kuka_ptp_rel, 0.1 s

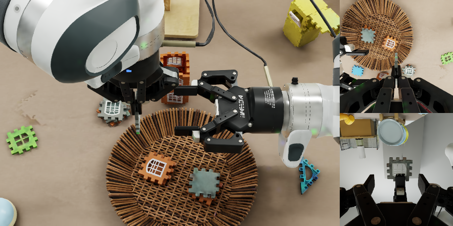R joints 9 4 8 -143 104 99 32, 400 6 181, -4 100 1, -100 -4 1, 72. L joints -13 -11 -28 -121 -4 112 140, 389 68 210, 0 0 -100, -5 100 0, 6. Camera -7 2 867, 50 2 -86, 4 -100 0

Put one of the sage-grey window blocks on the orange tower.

R: GRIP(72.0)
L: GRIP(0.1)
